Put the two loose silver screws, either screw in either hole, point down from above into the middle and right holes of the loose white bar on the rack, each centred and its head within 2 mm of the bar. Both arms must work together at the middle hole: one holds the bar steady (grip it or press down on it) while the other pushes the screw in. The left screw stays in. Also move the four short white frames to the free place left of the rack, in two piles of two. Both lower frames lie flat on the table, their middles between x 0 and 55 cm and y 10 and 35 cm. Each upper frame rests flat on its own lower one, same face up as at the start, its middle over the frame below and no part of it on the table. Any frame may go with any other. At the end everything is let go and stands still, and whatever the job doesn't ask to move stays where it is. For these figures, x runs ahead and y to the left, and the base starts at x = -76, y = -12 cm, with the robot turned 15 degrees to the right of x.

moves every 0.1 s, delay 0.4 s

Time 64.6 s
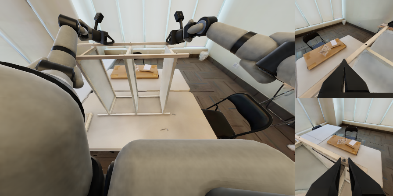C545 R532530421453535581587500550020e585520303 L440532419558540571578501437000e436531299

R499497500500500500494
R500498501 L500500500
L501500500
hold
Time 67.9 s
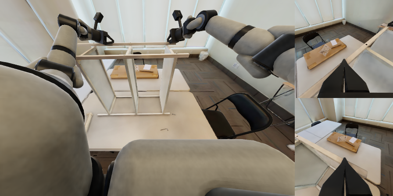C545 R531530422453541578586500551000e581517304 L440532419558540571578500437000e436530299

R500500500
L500501500
hold
hold
L500501500
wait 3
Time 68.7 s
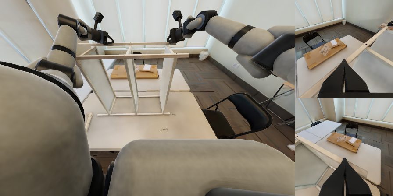C545 R531530422453541578586500551000e581517304 L440532418558540571578501437000e436531299

R500494500 L500501500
R500488500
R509475494499498498500 L500500500
R518463487499496497500
R536473475497492495514
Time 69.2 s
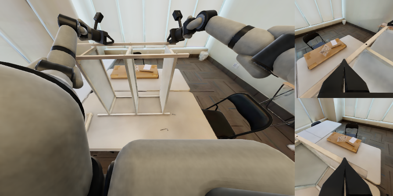C545 R531530422453541578586500551000e581517304 L440532418558540571578501437000e436531299

R552489465496489492508
R551522467494489490511
R540545474493489491500
R521556480493489493510e522516490
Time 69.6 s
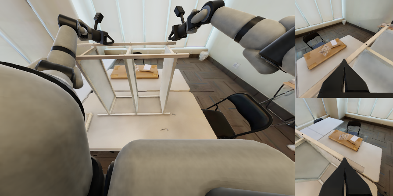C545 R534526418450546573582500557001e583513301 L440532418558540571577501437000e436531299

R511559482494489493507e517520495
R507560483494489494510
R508558482495489494508 L500498500
R508557481496490494511
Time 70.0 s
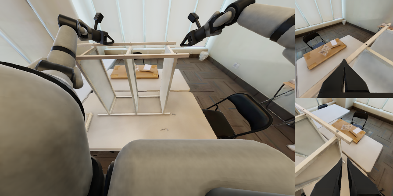C545 R553538406446559560572496569014e595511292 L440532418558540571577501437000e436531299

R507558480495490494508
R505558478495490493500 L500497500
R505556478496490493500 L500497500
R504555476496490494500e508521497 L500497500
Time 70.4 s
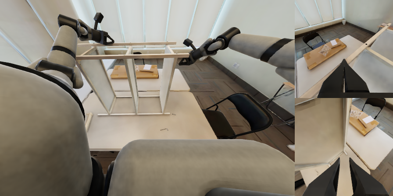C545 R556565399444570545560496580027e600519291 L440532418558540571577501437000e436531299

R504555475496490494500e507522497 L500496500
R504557473496490494500 L500496500
R504555472497490493500 L500496500
R503554472497491494500 L500496500
